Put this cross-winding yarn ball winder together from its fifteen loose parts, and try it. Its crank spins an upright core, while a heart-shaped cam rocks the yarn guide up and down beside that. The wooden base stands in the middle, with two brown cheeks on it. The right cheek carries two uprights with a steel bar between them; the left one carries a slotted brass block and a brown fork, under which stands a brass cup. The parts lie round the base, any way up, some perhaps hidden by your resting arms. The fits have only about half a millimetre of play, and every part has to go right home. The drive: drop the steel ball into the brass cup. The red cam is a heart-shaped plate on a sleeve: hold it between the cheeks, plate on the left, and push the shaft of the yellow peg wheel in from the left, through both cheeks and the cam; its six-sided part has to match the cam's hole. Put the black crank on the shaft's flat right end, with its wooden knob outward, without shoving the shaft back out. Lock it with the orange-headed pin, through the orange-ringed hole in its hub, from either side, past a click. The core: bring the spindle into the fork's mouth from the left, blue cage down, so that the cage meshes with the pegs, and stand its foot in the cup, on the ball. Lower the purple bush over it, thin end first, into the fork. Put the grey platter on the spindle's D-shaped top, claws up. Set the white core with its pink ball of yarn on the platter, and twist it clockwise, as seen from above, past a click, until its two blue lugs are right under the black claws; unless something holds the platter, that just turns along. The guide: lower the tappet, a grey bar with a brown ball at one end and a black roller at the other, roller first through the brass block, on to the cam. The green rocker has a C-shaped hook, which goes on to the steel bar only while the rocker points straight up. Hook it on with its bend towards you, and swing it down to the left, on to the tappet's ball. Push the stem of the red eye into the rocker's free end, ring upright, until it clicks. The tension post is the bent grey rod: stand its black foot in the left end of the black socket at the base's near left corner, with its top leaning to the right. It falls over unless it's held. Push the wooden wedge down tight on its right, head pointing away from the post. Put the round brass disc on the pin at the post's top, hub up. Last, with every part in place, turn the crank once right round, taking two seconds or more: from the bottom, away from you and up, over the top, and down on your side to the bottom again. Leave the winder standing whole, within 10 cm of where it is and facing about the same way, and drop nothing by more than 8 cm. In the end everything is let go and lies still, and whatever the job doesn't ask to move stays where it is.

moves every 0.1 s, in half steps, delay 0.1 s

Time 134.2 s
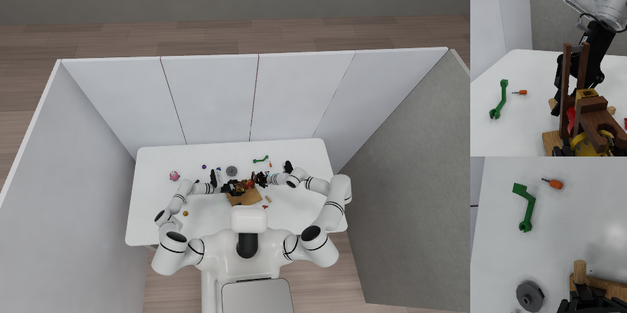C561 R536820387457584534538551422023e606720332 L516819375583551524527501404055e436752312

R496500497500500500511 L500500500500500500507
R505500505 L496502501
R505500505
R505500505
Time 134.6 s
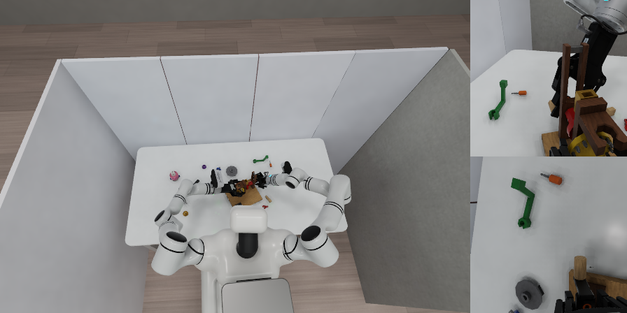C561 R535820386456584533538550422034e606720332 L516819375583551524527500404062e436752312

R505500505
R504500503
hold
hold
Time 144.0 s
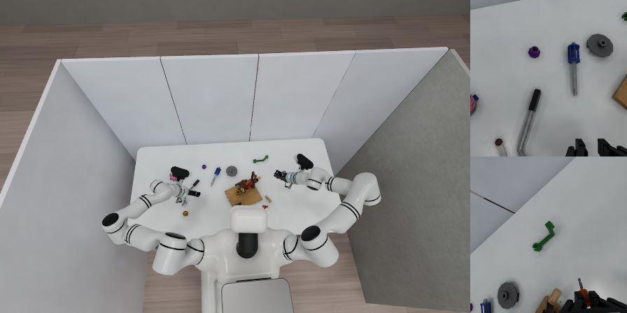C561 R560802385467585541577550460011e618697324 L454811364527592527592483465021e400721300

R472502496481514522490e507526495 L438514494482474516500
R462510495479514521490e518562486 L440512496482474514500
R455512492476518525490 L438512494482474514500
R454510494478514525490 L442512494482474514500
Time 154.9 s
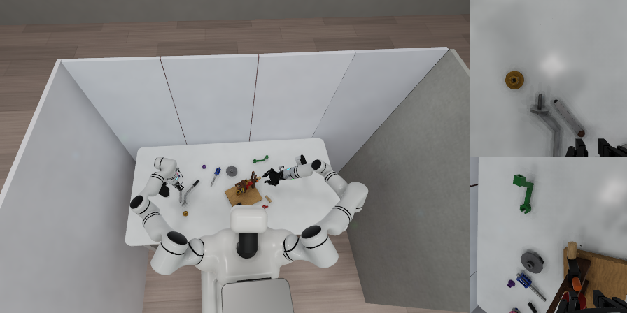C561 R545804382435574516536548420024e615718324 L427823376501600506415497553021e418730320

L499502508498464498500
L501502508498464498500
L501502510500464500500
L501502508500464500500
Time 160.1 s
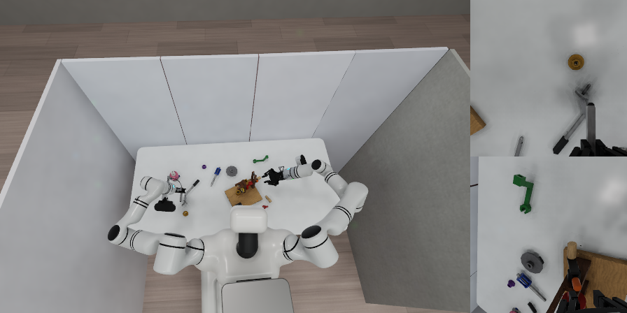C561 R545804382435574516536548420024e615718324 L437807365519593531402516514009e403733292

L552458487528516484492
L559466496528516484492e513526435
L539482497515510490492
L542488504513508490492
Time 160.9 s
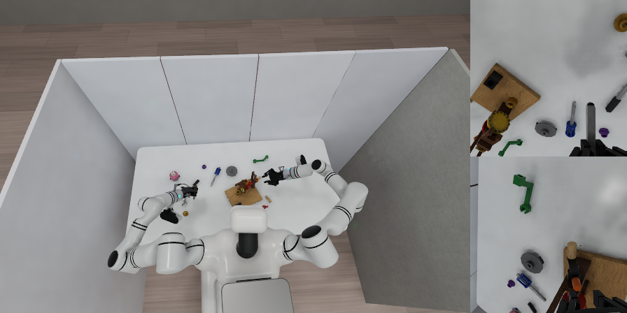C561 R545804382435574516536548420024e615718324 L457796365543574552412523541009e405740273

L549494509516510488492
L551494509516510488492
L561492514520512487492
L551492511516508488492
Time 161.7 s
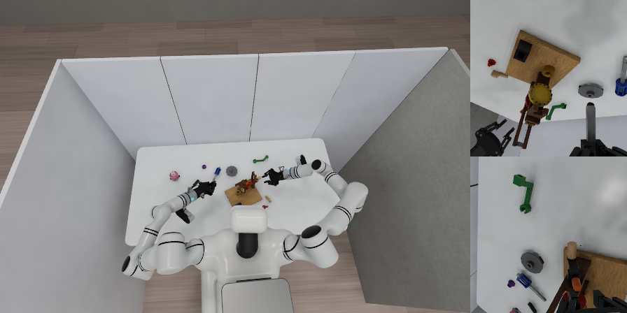C561 R545804382435574516536548420024e615718324 L482792370565548559426521564009e416750270

L563490514522514487492
L551494511514510488492
L548494515514508488492
L563488514522514487492
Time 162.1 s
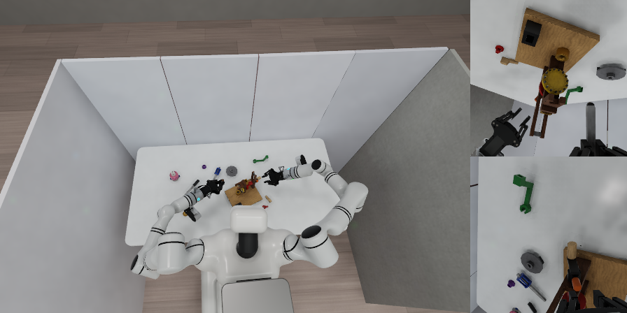C561 R545804382435574516536548420024e615718324 L493790373573534559434516573009e422755272

L553492511514510488492
L553494513514510488492
L563488514522514487492
L555492509514512488492
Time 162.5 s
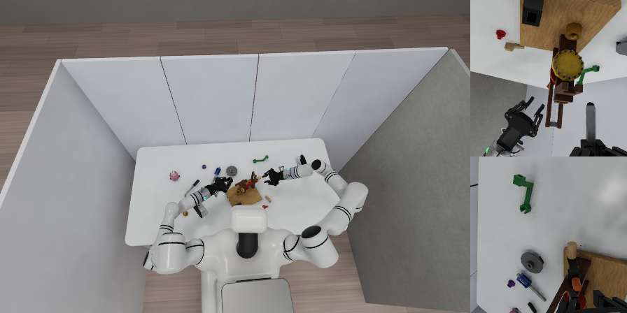C561 R545804382435574516536548420024e615718324 L505788376581519555442509581009e431760277

L547492508512510489492
L543492510515510490492
L541494508512510489492e513502538
L533496507507508493492e501496534
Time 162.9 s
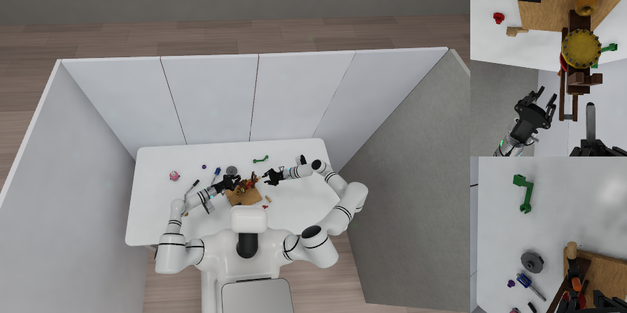C561 R545804382435574516536548420024e615718324 L513786378585509551448505585009e438762283

L520502505504504499492
L516500504504504497492
L518496502506504497492
L516496502504504497492e497496520
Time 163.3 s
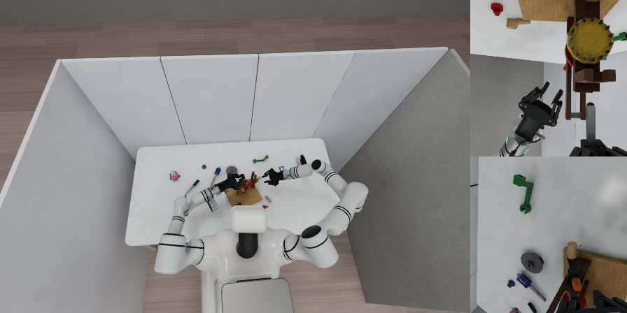C561 R545804382435574516536548420024e615718324 L518786379587504549451502587009e439762288

L516494502504504497492e493494521
L512504504504504499492
L512502504504504499492
L510498501
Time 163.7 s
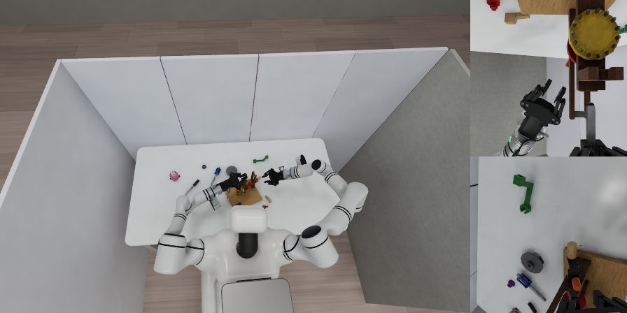C561 R545804382435574516536548420024e615718324 L521785379588501547453500588009e439761291

L506496501
hold
hold
hold
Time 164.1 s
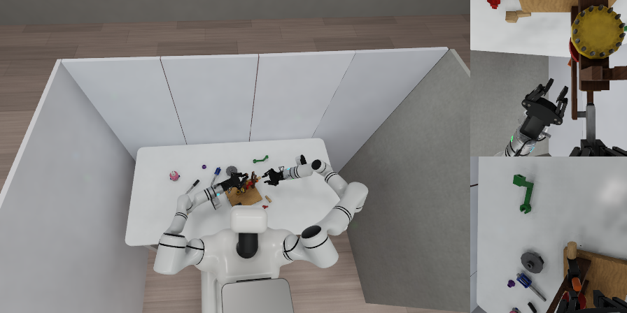C561 R545804382435574516536548420024e615718324 L522785379589500546454500589009e440761293

hold
L498510500
L498520500
L500520500498498500492
L502514500
L500514500
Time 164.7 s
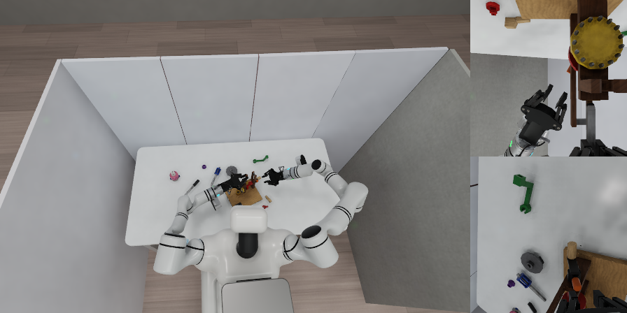C561 R545804382435574516536548420024e615718324 L522788379589500546454500589009e441761294

L500516500e494494515
L502518498e495494520
L498528498
L498524498
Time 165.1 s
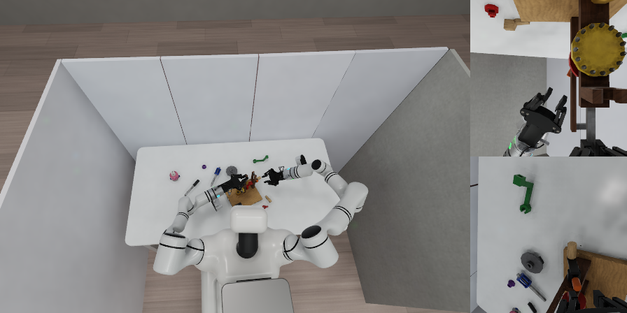C561 R545804382435574516536548420024e615718324 L522790380588498547453500588009e442761296

L500530500
L498536500
L498532500
L498518500
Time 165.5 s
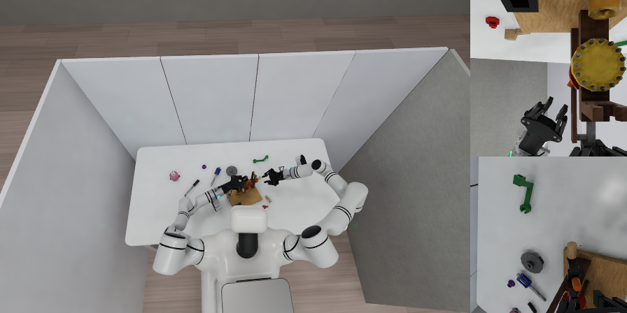C561 R545804382435574516536548420024e615718324 L522794379589500546454500589009e443760298

L498518500
L498516500
L498512500e498494514
L498510500e496494512
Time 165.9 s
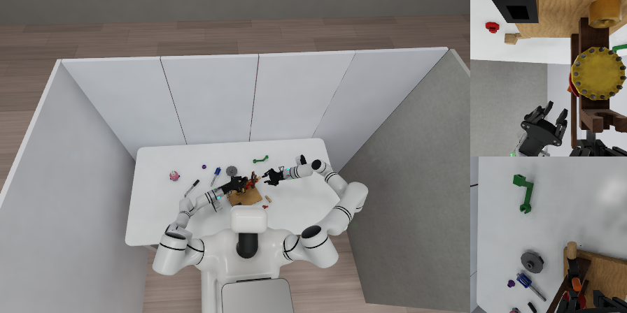C561 R545804382435574516536548420024e615718324 L522796379588499547453501588009e445760301

L500508500
L498506500
L498506500
L498506500
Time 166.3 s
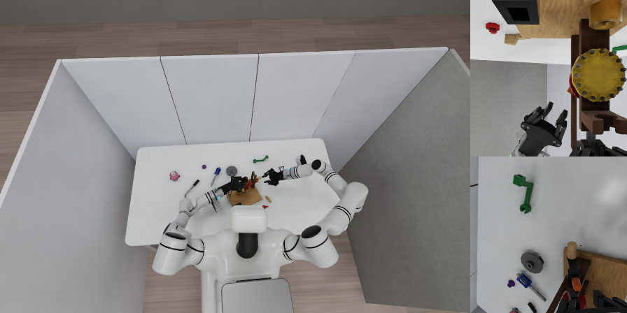C561 R545804382435574516536548420024e615718324 L522796379589499547453500589009e444759301

L498506500
L500506500
L500506500
L498504500
L498504500
L500504500
L500504500
L498504500500500500514
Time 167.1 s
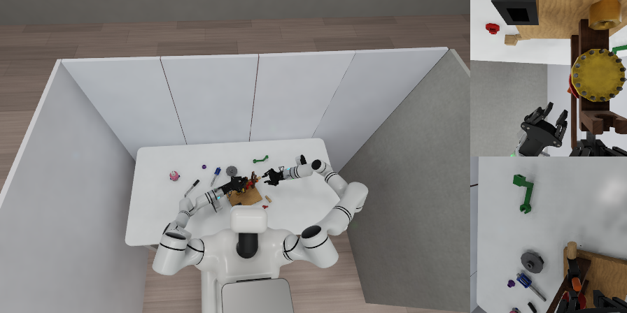C561 R545804382435574516536548420024e615718324 L522796379589500546454500589009e444759301

L498504500500500500514
L502494500500500498511
L504486501
L502492500
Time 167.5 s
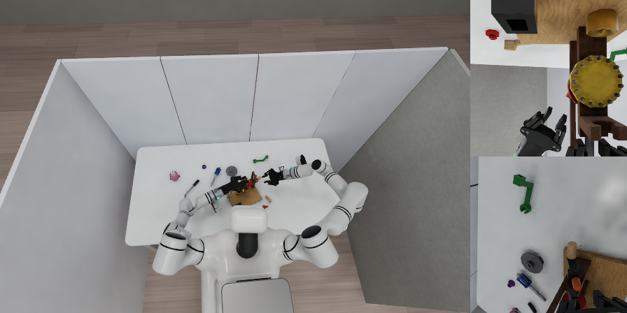C561 R545804382435574516536548420024e615718324 L521798379588501547453500588022e444759302

L502496500
L502496500
hold
hold
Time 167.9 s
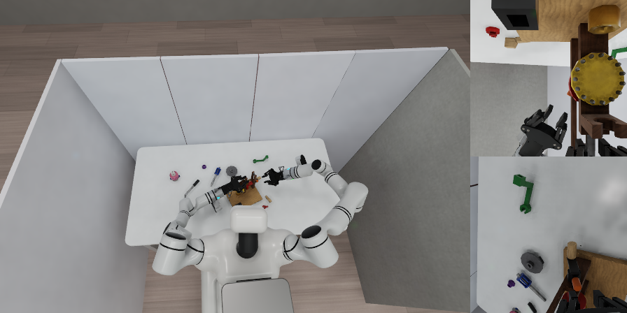C561 R545804382435574516536548420024e615718324 L522797379589500546454500589022e443759301

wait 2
L487496492
L474494486
L458500482
L454502480
L451498477503504504500
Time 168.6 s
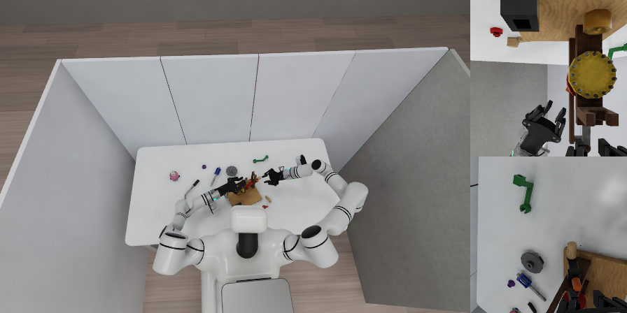C561 R545804382435574516536548420024e615718324 L515796376589500546454500589022e439759298

L450490479509508509500
L460482495514512516500
L475476505517518521500
L483468510523520523500
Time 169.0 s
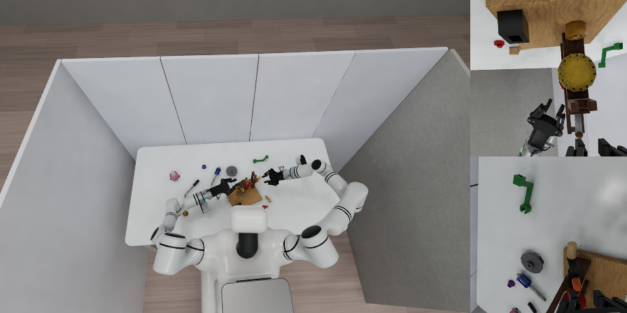C561 R545804382435574516536548420024e615718324 L508793374592505539462488592022e431756298

L483466510525522526500
L482468512523522527500
L480468511523522525500
L480474511525522526500
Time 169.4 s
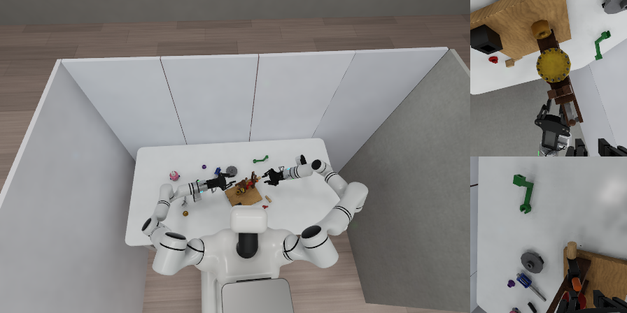C561 R545804382435574516536548420024e615718324 L504786376595516526480467592022e424749306

L482482512525522528500
L482490512523522525500
L480496511523522525500
L480508513523522527500
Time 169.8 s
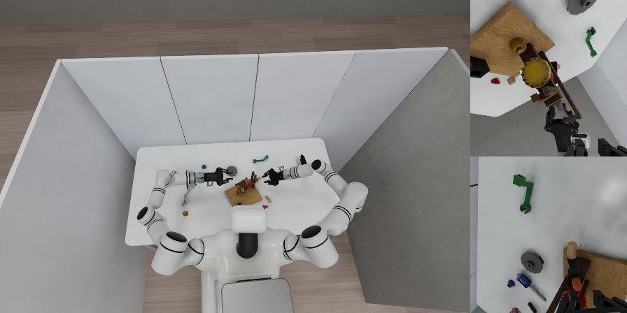C561 R545804382435574516536548420024e615718324 L502784378595528516500452588022e422741314

L480514513523522525500
L480522513521520525500
L480528511521520525500
L482528512523520525500
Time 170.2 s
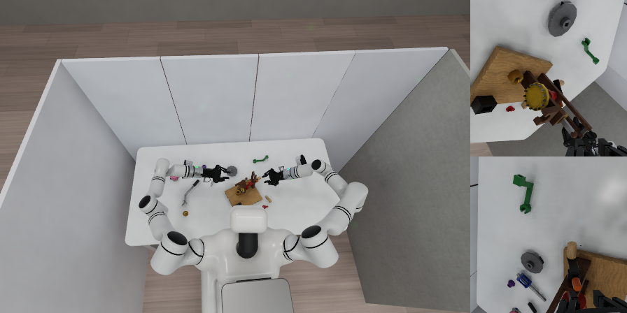C561 R545804382435574516536548420024e615718324 L498788380590543507523440576022e425734323

L482528514521520525500
L480528515521520525500
L482528514521520525500
L485528510521522525500
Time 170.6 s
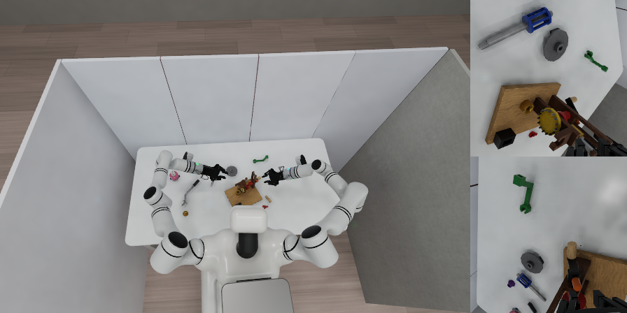C561 R545804382435574516536548420024e615718324 L494794383581558502545434560022e429729329

L482528512523520525500
L482528514523520525500
L480528513523522525500
L482528516523520525500
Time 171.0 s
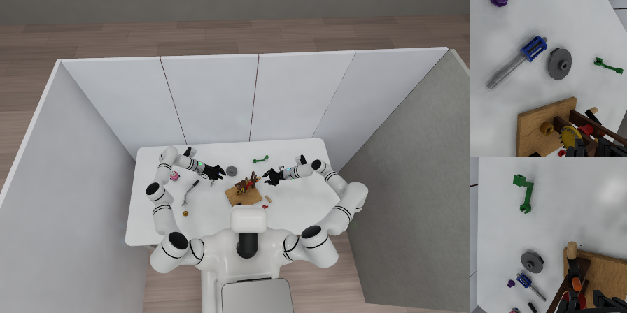C561 R545804382435574516536548420024e615718324 L490801385568573501568437538022e431726332

L482526514523520525500
L482526512523522525500
L480528513523522525500
L482526514523522523500
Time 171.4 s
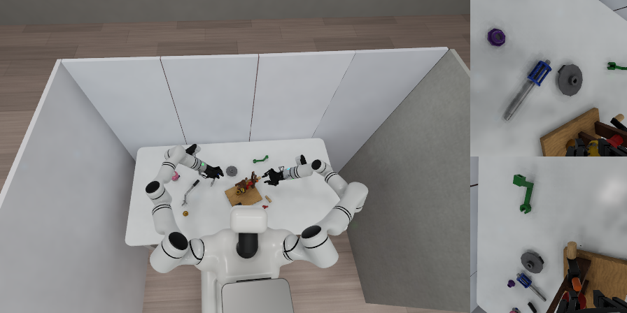C561 R545804382435574516536548420024e615718324 L487806387555583504581445520022e431724332

L482526514525522524500
L482526512523522523500
L483528510523522525500
L482528514523522525500
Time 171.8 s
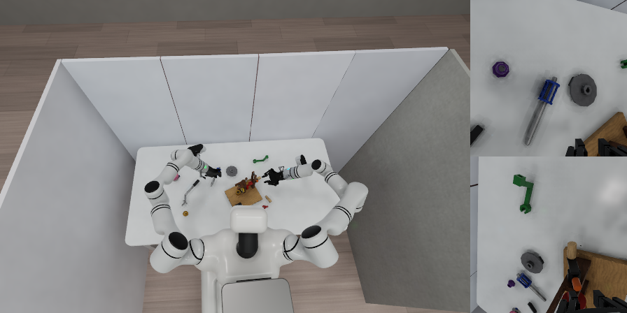C561 R545804382435574516536548420024e615718324 L483812390541591511591459498022e429723332

L484526512523522523500
L482526512523520523500
L487524508521520521500
L491516505512514514500
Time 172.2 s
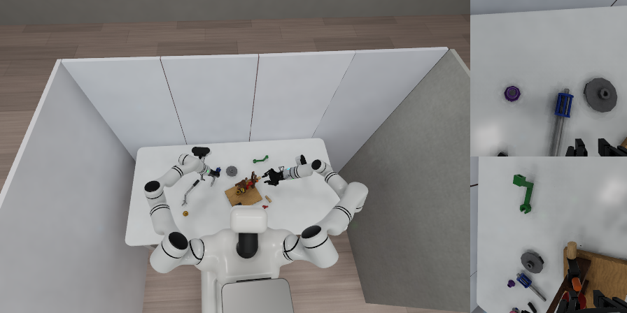C561 R545804382435574516536548420024e615718324 L479818393527594522595478478022e429723331

L494512503509510511500
L491514507513510512500
L497514504511512510500
L496514501509510509500
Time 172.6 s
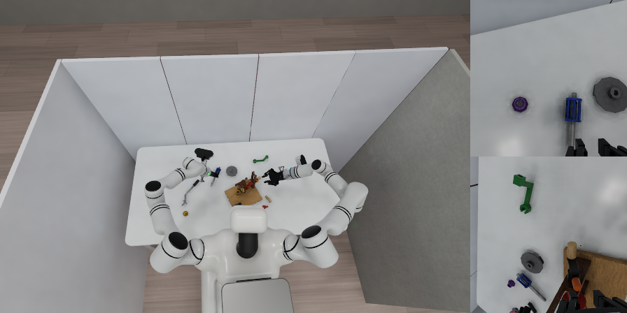C561 R545804382435574516536548420024e615718324 L477821394520594528594489469022e429723331

L498508500505506507500
L500508498505506505500
L496510503509508507500
L496512501507508509500
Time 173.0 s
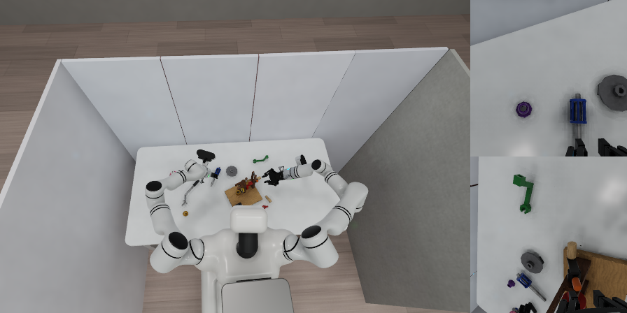C561 R545804382435574516536548420024e615718324 L476823395516593532593497464022e429723331

L500508498503504504500
L504502499
hold
hold
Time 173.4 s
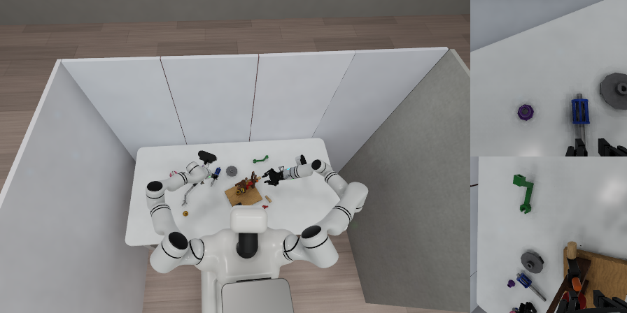C561 R545804382435574516536548420024e615718324 L475824395514593534592500461022e429724331

hold
L503518504499502496500
L507534511497502494500
L501526510497498496500
L503522508
